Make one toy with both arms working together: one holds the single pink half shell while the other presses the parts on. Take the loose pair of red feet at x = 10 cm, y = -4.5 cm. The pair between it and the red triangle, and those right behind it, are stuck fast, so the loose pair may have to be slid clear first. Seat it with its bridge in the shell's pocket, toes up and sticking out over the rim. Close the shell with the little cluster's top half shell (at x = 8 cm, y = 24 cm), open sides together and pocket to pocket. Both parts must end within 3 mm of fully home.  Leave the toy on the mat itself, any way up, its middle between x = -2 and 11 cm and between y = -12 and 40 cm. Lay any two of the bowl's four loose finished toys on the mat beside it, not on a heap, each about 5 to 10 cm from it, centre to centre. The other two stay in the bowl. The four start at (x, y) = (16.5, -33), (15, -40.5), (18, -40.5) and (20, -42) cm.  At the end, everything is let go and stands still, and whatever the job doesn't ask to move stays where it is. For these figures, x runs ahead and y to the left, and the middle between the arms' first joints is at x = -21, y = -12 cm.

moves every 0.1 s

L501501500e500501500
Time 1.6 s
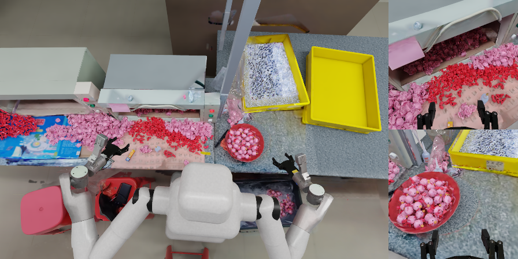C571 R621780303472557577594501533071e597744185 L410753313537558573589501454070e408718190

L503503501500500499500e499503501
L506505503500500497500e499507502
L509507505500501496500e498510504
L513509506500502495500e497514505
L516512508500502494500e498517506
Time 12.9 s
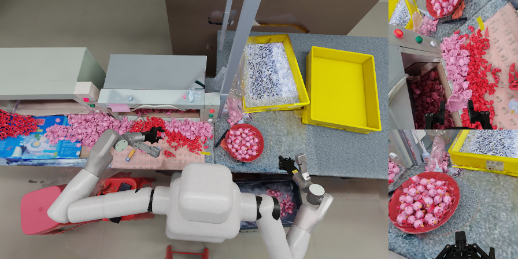C571 R621780303472557577594501533000e597742185 L456765327563569535469564430037e383706233

L464488488508506509490e507497470
L468492487505505509490e507498475
L473494490504504508490e506499480
L480496492503502506490e505499485
L488498496502501503490e503499490
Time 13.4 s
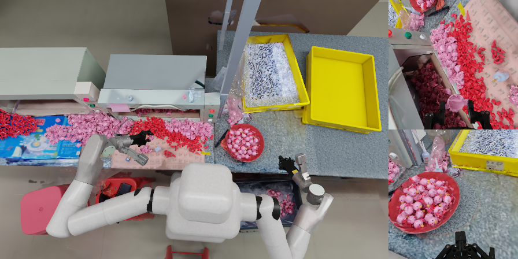C571 R621780303472557577594501533000e597742185 L443761322557574536455565438037e385705223

L495499498e501500496
L497500500
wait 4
R499500501e500501501
R495502504501499502500e500503502
R489504508502498504500e500507505
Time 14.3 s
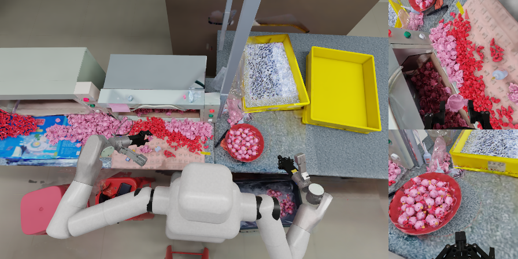C571 R619780304471556577594502534000e598743185 L442761322557574536455565439037e386705222

R483506512502497505500e500511508
R476506517503496507500e499514511
R470506521504495509500e499517514
R464506524505494510500e499519517
R457505527506493511500e499521520
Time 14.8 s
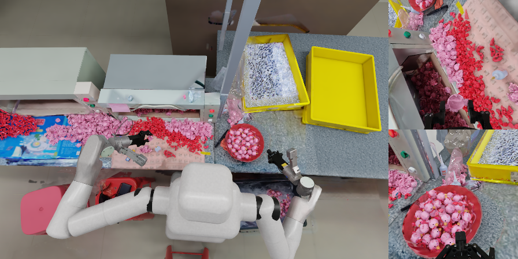C571 R605784314457546578590513542000e598751192 L442761322557574536455565439037e386705222

R451503530506491511500e499523524
R445500532506490512500e499524528
R438496532507488512500e499524532
R433493531507486512500e499523535
R428489530507485511500e499522539
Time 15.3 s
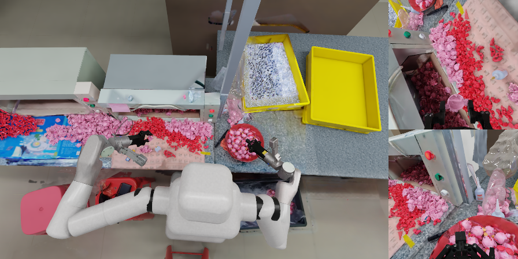C571 R574784329433526570575524562000e598762207 L442761322557574536455565439037e386705222

R424485527507484511500e499520541
R421482523508482510500e498518544
R419481517508481508500e498515547
R417479510507480506500e498512549
R418479504507479504500e498508550
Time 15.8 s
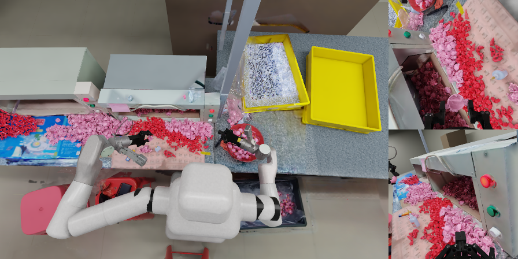C571 R532776338411508545546525585000e598769229 L442761322557574536455565439037e386705222

R421480498508479502500e498504552
R425483491508478500500e498500552
R430488484508478498500e498496553
R436493479508478496500e498492552
R444500476508479494500e498489551
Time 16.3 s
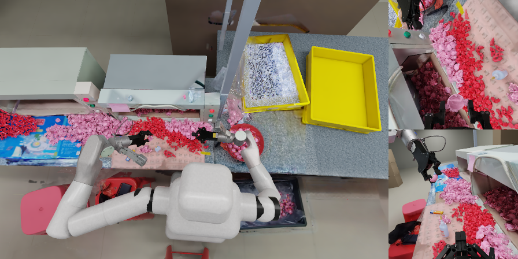C571 R496772330401508508509513599000e598768254 L442761322557574536455565439037e386705222

R453506475508480492500e498485549
R462513475508481490500e497482547
R472518477508482489500e497479545
R481523480508483487500e498476542
R490528484509484486500e498474539
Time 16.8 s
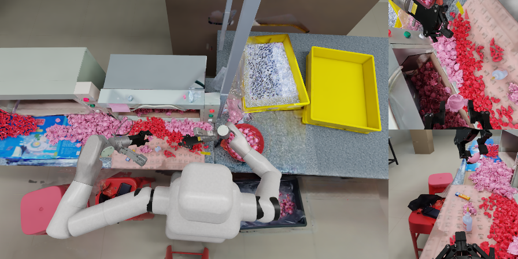C571 R480782317406528478478502598000e598759276 L442761322557574536455565439037e386705222

R499530488509486486500e498473535
R507532493508488485500e499473531
R513532498508490485500e499472528
R518530503508491486500e499472525
R522528508508492487500e499473522
